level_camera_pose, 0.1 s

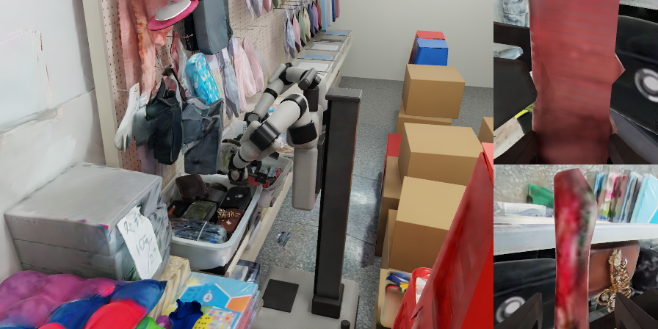R 30 907 1772, 0 75 -66, -5 -66 -75, 41. L -21 914 1763, 5 65 76, -25 75 -62, 36. Camera 1750, 0 43 90, 100 0 0
R507727693500575434495434425041 L495729691505565576475575438036

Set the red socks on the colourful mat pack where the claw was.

R508723700500576435493435424042 L494728691505565576474574438032
